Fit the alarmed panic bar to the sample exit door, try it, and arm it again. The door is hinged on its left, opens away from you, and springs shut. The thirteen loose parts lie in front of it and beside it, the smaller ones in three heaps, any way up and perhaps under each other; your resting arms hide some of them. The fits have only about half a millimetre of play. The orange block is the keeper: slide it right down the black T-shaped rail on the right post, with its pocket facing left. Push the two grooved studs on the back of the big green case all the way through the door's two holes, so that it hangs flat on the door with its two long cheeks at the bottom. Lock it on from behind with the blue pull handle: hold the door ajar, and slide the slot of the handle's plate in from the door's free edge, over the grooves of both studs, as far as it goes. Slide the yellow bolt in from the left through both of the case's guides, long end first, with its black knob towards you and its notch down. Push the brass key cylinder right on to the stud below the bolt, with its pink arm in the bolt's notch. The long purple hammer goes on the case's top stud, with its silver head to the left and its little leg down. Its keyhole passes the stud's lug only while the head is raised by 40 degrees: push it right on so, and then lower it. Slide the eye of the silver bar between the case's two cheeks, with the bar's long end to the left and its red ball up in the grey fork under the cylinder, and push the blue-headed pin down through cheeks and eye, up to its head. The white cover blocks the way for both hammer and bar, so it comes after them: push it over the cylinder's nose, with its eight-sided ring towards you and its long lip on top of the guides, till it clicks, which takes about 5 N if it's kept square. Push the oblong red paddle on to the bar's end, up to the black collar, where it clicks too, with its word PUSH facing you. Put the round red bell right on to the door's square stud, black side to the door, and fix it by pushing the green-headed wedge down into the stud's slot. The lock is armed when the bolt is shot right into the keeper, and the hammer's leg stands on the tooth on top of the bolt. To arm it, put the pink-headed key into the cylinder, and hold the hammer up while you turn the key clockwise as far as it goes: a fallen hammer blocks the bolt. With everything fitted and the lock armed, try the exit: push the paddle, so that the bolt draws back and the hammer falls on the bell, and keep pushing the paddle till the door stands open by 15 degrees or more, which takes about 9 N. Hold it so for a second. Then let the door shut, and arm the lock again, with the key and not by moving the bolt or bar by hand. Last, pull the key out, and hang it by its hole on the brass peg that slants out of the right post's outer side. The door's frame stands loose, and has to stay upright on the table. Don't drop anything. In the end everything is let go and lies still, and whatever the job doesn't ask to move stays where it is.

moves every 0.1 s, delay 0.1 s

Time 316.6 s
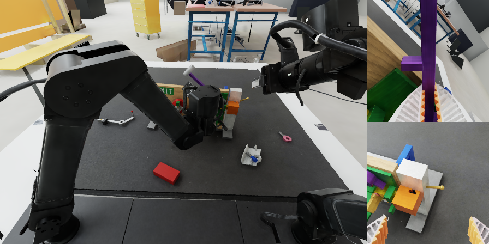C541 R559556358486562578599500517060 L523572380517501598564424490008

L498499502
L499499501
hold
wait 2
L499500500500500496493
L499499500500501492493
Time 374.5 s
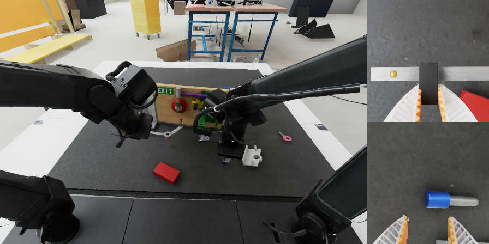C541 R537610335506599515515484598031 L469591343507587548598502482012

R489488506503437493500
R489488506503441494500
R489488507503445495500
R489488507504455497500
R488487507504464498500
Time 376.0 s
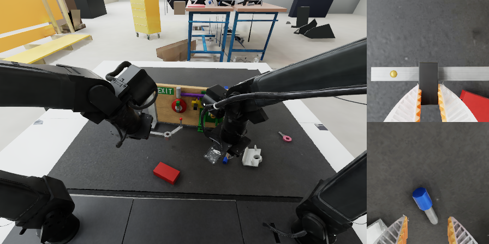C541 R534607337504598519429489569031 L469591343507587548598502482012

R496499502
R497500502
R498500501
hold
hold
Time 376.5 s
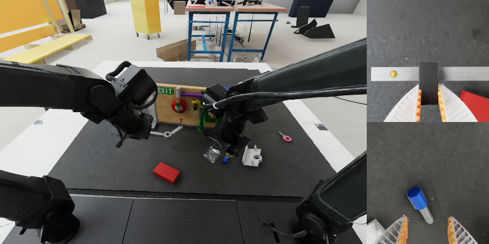C541 R534606338503598521429488569031 L469591343507587548598502482012

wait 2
R503501501502497495508
R507501503504494490508
R509504503506486482505
R512507503508480475500
R510511501507478472500
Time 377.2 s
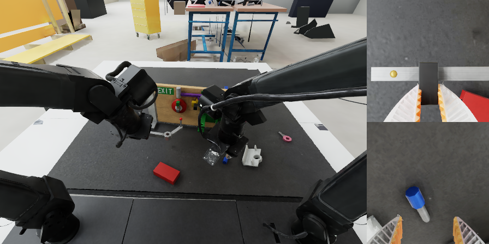C541 R533606337507597525423490563039 L469591343507587548598502482012

R509515500506478472500
R508517502505484478500
R507517504504488485500
R511519507503494490500
R514523507501497492500
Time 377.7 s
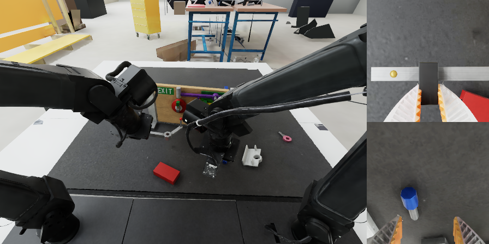C541 R530609337518592534410501544039 L469591343507587548598502482012

R518527504499498492500
R521528502499499491500
R523526501498500491500
R523525499498500491500
R523521497497500490500
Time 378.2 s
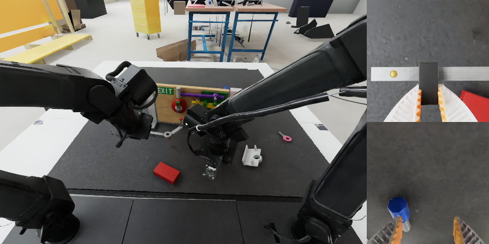C541 R531615340518592536410502543039 L469591343507587548598502482012

R523519494497500490500
R521515494497500490500
R521514494497500491500
R521513494497500491500
R521513494497500491500
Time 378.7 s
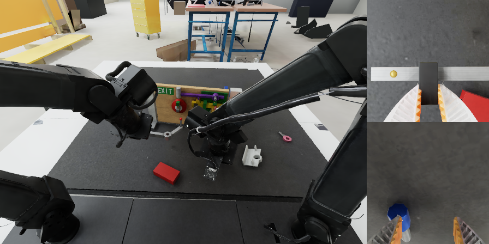C541 R531617340519592535409502542039 L469591343507587548598502482012

R521513493497500491500
R521513493497500491500
R519512492497500491500
R517512491496501493500
R515511490495501494500
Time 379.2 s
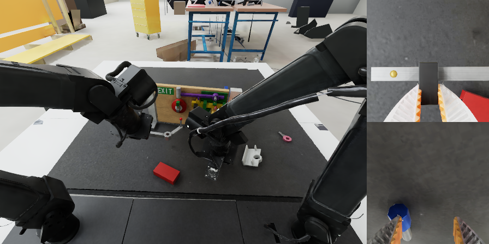C541 R533617341522590538409505542039 L469591343507587548598502482012

R513511489494501495500
R513511489494501495500
R512511488494501496500
R512511488494501496500
R512511488494501496500
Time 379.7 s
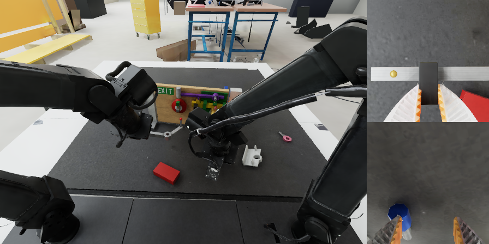C541 R534617342523589539409505542039 L469591343507587548598502482012

R512511488494501496500
R512511488494501496500
R512511488494501496500
R511511488493501496500
R511511488493501496500
R514507481491502494500
R518503475489502492500
R516491470489503492500
R514480466489504492500
R501470474496508499500
R487461485503511506500
R482466496511524514500
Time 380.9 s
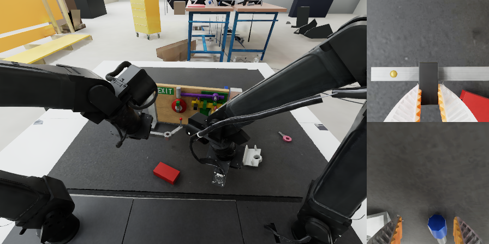C541 R538615334532590531412516544039 L469591343507587548598502482012

R485475500515536518500
R492484500517547520500
R493486501519553522500
R493486502520556523500
R494486502521557524500
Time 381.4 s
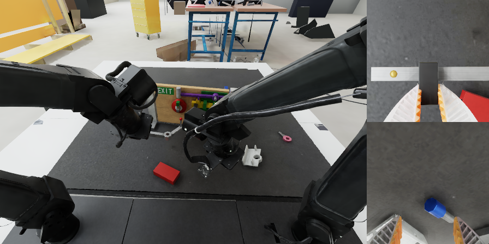C541 R536610334530590532445488583039 L469591343507587548598502482012

R495486502522557523500
R495487503522557523500
R496487503522557523500
R496487503523557523500
R497487503523557523500
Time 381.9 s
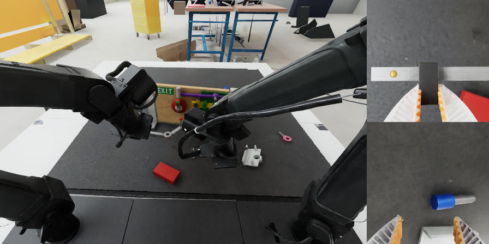C541 R536610334530590533506464593039 L469591343507587548598502482012

R497488503523557523500
R497488503523557524500
R497488503524557524500
R498489503524556524500
R498489503524556524500
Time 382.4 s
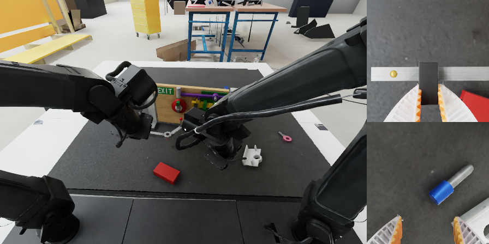C541 R537610334530589534569455557039 L469591343507587548598502482012

R498489503524556524500
R499490502524555524500
R499490502524552522500
R499490502523549521500
R499490502519540518500
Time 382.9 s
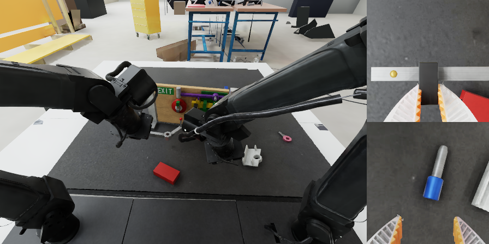C541 R537610334531588536595470492039 L469591343507587548598502482012

R499491502516532514500
R499491502512521509500
R499491502509512506500
R498491502506506503500
R498491502505503502500
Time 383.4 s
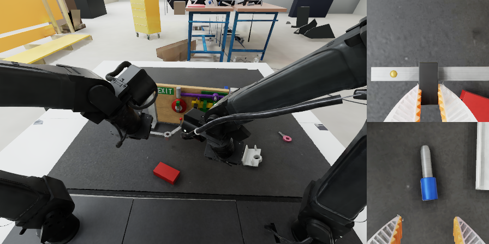C541 R537610334532588536590484461039 L469591343507587548598502482012

R498491502505502502500
R498491502505501502500
R498491502504501501500
R499493501503500501500
R500496501
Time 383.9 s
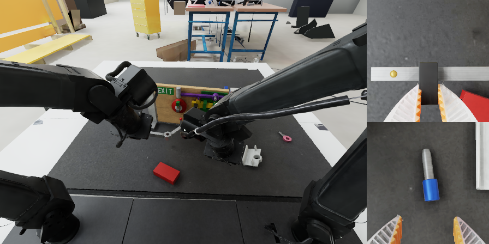C541 R536609334531587539590487458039 L469591343507587548598502482012

R500498500
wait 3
R498502502498496501500
R496504505496492503500
R498507508494488504500
R499511511493486506500
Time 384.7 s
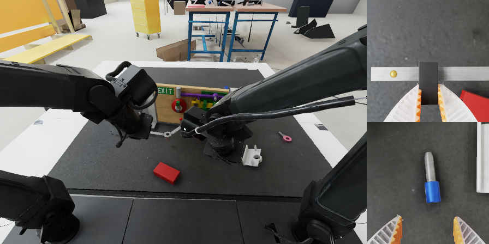C541 R536608335530587540591487461039 L469591343507587548598502482012

R500514512494489506500
R498516512496492506500
R496517511498495506500
R496519511499497505500
R497521510499497504500
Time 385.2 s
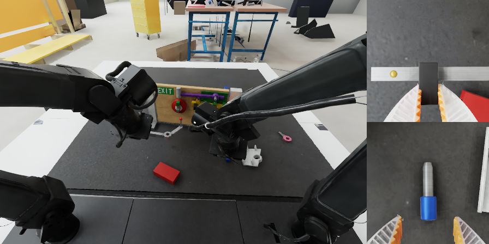C541 R539611338525589538594487468039 L469591343507587548598502482012

R498523509499498504500
R499524506498498503500
R499522505497498503500
R498519504497498502500
R499516502497499502500
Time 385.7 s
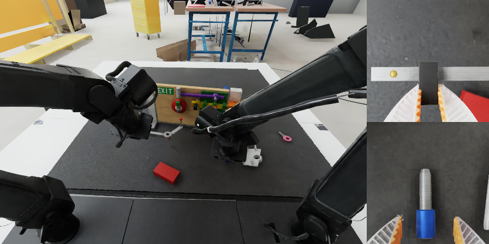C541 R541617340525589538594487468039 L469591343507587548598502482012

R498514500497499502500
R498512500497499502500
R497511500497499502500
R497511500497499502500
R497510501497499502500
R497510501497499502500
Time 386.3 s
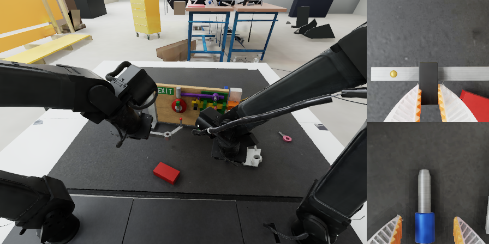C541 R542618340525589537594487469039 L469591343507587548598502482012

R497508501498499502500
R497505501
R498502500
hold
hold
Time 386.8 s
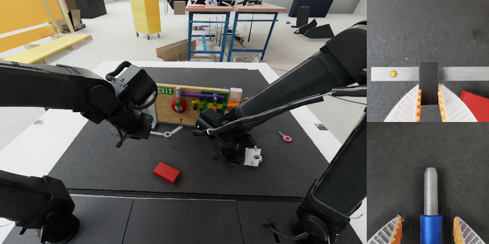C541 R541620340523591536595488470039 L469591343507587548598502482012

hold
hold
R501500500500500500461
R501500500500500500461
R501500500500500500484
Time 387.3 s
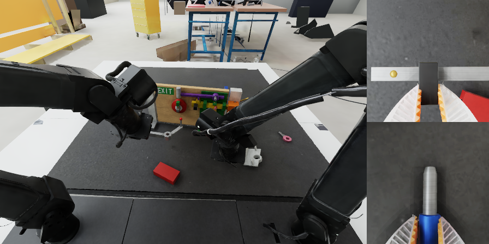C541 R541620340523591536595488470015 L469591343507587548598502482012

R500500500500500500486
R500500500500500500486
R500500500500500500486
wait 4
R504497496498500498490
R507494492496500496490
R507485491496500496490 L501499500500499499490
R508475490495499496490 L501499501501498499490
R500467497497494499490 L511499501501496499490
R488460509501490504490 L521499501502495498490
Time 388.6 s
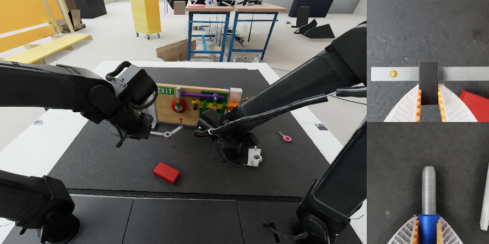C541 R543618338525591532594484471015 L469591343507587548598501483012

R480466522505477508490 L541500501502495499490
R477473528508465510490 L558496502503496498490
R481478531513453508490 L561492505504497497490
R483479532518445507490 L555492504504497497490
R487476530523443502490 L535492504504497499490
